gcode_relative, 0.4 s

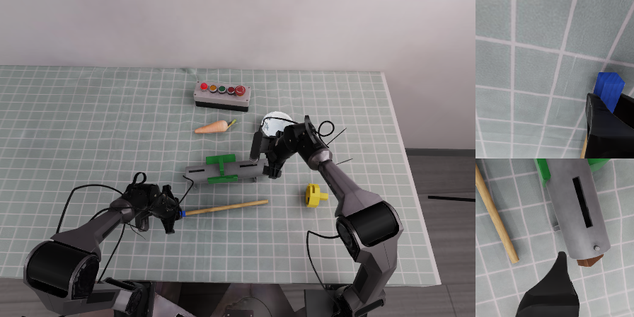R 379 -86 107, 13 23 -96, 98 -18 9, 69. L 231 194 24, 5 -20 -98, 98 18 1, 15. Camera 7 4 917, 42 0 -91, 2 -100 0

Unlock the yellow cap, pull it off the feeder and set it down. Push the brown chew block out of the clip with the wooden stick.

T1 G91 G1 X7.0 Y-19.4 Z-7.2 A2.0 B1.4 C11.7 S70.3
T2 G91 G1 X0.6 Y0.6 Z0.6 A0.0 B-0.4 C0.0 S0.0
